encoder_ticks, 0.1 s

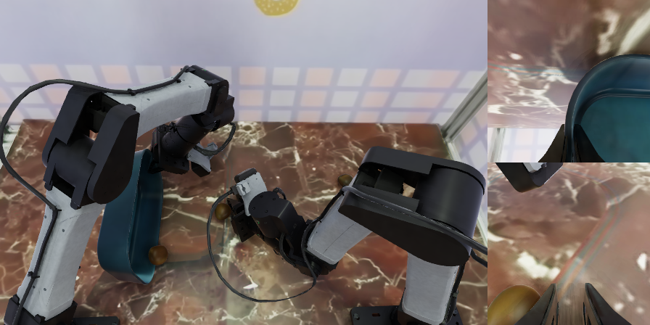R joints 57 111 27 54 18 14, 264 -3 18, 71 51 -48, 56 -83 -5, 20. L joints -36 134 107 -91 -27 41, 325 173 62, -7 61 -79, -99 -12 0, 5. Camera -81 11 697, 55 -5 -84, -4 -100 3
2692,3315,2355,2662,2255,2208,20,1643,3573,3263,1018,1739,2512,5

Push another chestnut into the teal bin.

2800,3361,2468,2575,2382,2302,20,1643,3573,3263,1018,1739,2512,0
